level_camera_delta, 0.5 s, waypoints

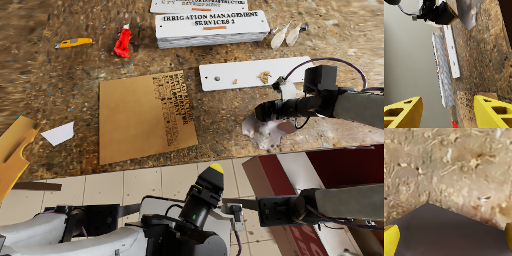R 293 544 288, -26 88 40, 95 15 28, 94. L 65 445 58, 45 24 86, -13 97 -21, 46. Camera 564, 2 93 37, 100 -2 0

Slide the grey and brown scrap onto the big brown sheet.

R534491469498475502500 L500500500500500500499
